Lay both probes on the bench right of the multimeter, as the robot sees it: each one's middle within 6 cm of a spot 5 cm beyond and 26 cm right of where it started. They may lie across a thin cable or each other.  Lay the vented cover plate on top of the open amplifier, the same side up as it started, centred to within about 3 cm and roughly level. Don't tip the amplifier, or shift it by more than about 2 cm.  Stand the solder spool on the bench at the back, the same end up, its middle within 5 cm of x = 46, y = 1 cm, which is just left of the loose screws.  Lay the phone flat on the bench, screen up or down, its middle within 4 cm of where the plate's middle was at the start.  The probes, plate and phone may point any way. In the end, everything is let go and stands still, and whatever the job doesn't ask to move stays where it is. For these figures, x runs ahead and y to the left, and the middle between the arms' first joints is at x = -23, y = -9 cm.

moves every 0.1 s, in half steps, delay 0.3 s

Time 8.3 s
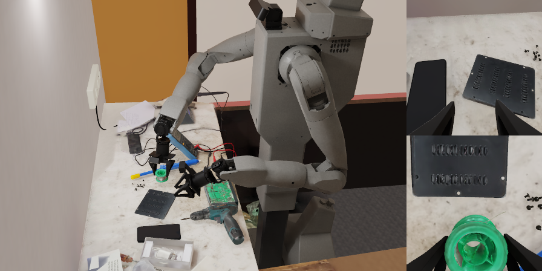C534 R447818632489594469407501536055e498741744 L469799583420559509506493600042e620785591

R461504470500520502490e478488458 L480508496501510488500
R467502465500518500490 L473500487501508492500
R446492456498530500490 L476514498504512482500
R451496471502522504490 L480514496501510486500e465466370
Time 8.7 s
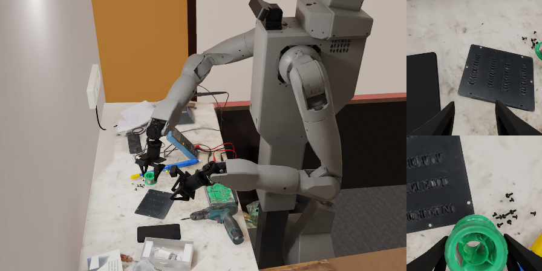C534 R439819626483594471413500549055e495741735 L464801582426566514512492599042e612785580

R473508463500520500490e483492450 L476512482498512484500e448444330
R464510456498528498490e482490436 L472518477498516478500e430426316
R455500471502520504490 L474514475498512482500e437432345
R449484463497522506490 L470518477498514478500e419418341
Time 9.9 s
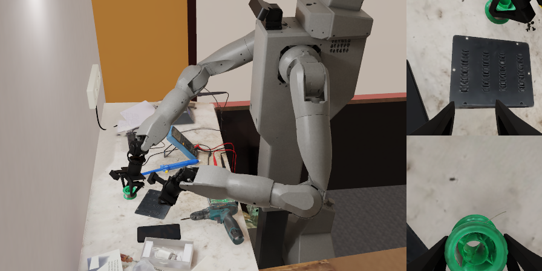C534 R417824611473594480441501581055e491741708 L454810584454582534530478593042e584763532

R490492499 L491492487
R492496499
R496502502 L504504504
L502502502
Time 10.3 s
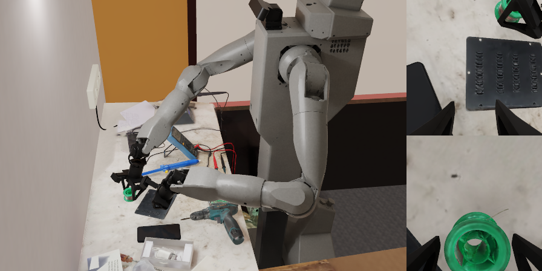C534 R418827611473594480441501581074e491741707 L451809578457584533530479593042e577756526

R498484500
R500470500 L502502502
R500466500 Le490474477
R498476502 Le487464471
R495484508e487480509 L497494490
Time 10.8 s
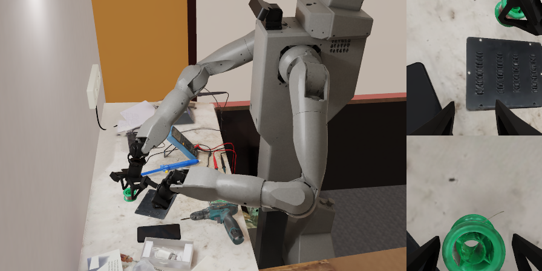C534 R418825611472594480441500581074e491740707 L451809579457584533530479593042e577756526

R499488510e487478509 L484482480498498504500
R495480506 L496496500e485464472
R494478503 L509512509e483456468
R496482504 L504504496
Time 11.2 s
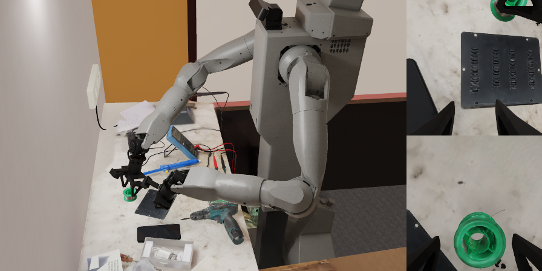C534 R419821610473594480441500581074e489737709 L450808579457584534531479593042e575752523

R500486504 L487488485
R500490504 L498498498e486466477
R500494504 L507508507e488468479
R500498504e494488503 L506504499
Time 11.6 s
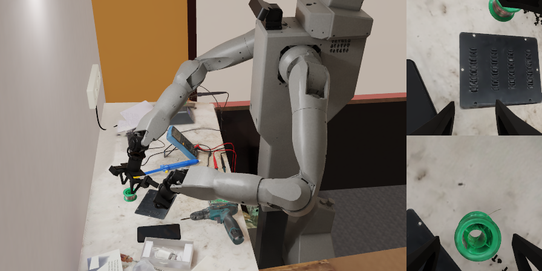C534 R418817610472594479441500581074e488735710 L452809580459584535532478592042e574749520

R499500506e494488503 L495494493
R495496506 L504506502
L506508503
L502504502
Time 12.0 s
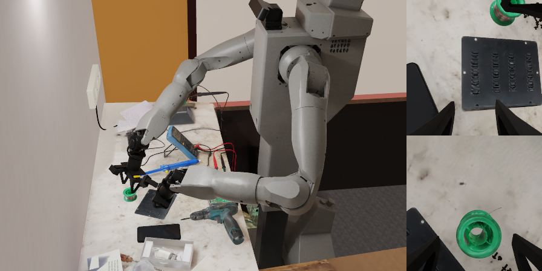C534 R418816610472594480441500581074e487735710 L451809580458584535532478592042e572746518

hold
hold
hold
L504502500
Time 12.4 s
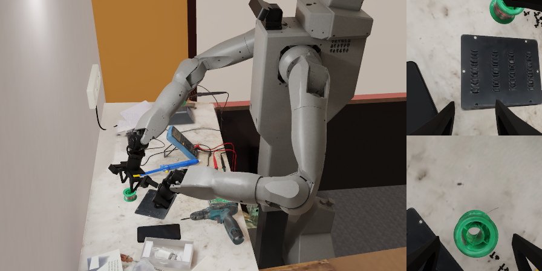C534 R418816611472594480441500581074e487734710 L452810580458584535532477592042e572745517

hold
hold
hold
hold
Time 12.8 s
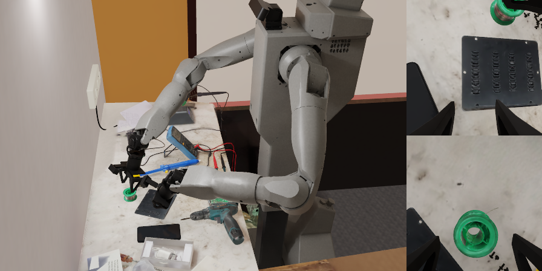C534 R417815611472594480441500581074e487734710 L451809580458584535531478592042e572745517

R514498501494508497468 L498502504
R528498503490516497468 L496506504
R545500509486524497481 L493508507500504500500
R563514514484528496500 L491508509e477480492
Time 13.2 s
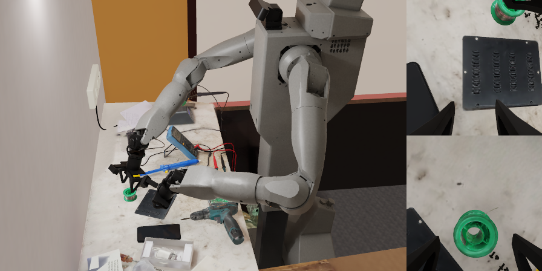C534 R418815611472594479443501582062e488735712 L451809580458584535531478592042e571744517

R575522515482528494500 L487506513502506502500e473478491
R575520515483530492500 L481498506
R569514513482530494500e529532549 L474492495498504504500
R563506510480530496500e528526547 L480502500498506502500
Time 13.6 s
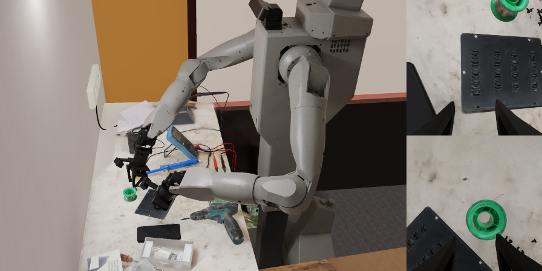C534 R427813611467591474460512591041e491740720 L452814583461585537534476591042e569744517

R559506512482530496500 L485508509500508500500e472486499
R555506511482532496500 L488514519502506498500e472486499
R569520513482530494500 L483508512502506500500
R575526511483526492500 L471500505502504504500
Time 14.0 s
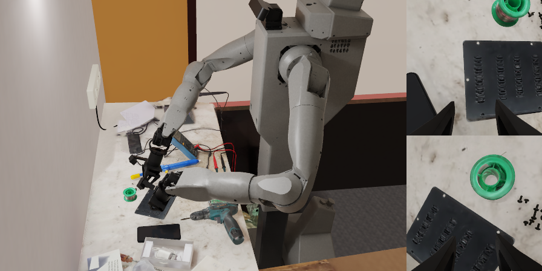C534 R438812613463588469482526595041e498747729 L449814581460585536537479590042e565742517

R553524509490516495500 L479500506
R541526510492516495500e518514518 L491508511502504500500
R534518505488520497500e517510516 L497514510e484490500
R526510505488520499500 L497514508500504500500e482488498
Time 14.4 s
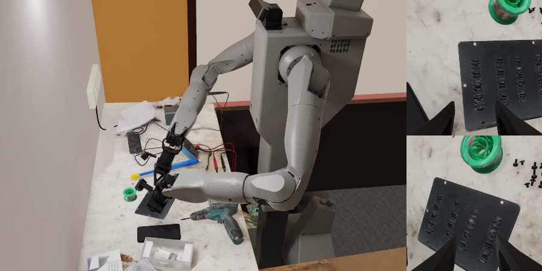C534 R451816615460585466500536593041e504753735 L445816582461584537539478589042e561741517

R518516502492510499500 L492506503
R518528502 L486504501
R512528503 L492510501
R508522501e496496500 L497514508
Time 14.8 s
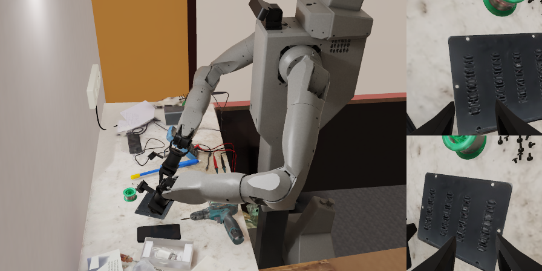C534 R453817616456583466511542590041e507755737 L447821585464585539542477588042e559740518

R506520503e494494499 L497514510
R504518502 L499516508e488496501
R494510499498502502500 L501516508e488494501
R496506500 L496504504
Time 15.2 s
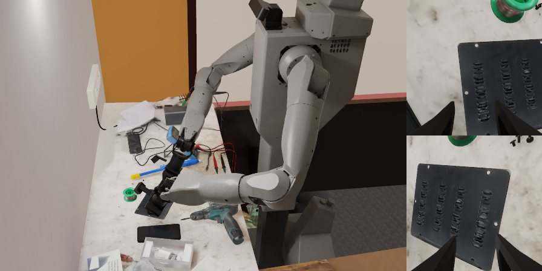C534 R457822616458584465511543590041e509756738 L445822583462584538541478588042e559741518

R500504500 L490492501
L492490501
L496496504
L498498504
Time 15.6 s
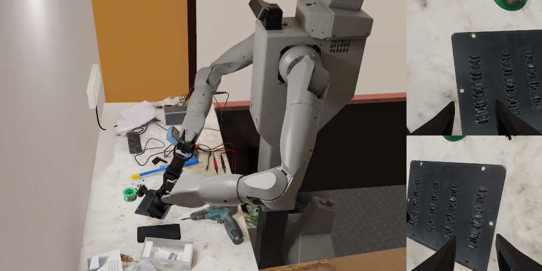C534 R457824616457583465512543589041e509756738 L446826584463585539542478588042e557740519

L498496502
L498498504
L498498502
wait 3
R502510500 L500508502
R500516502 L502514500
R502514504 L502514500
R502510502 L502514500
R502510500 L502516500
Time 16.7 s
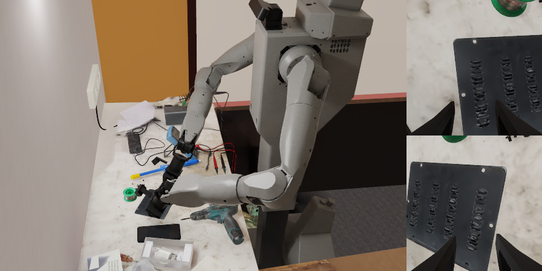C534 R456824617457583465512544589041e509756738 L445825584463584539542478588042e557741519

R500510500 L502516500
R502510500 L504516500
R504508496e492494495 L506516501
R504506496e492494495 L506514501
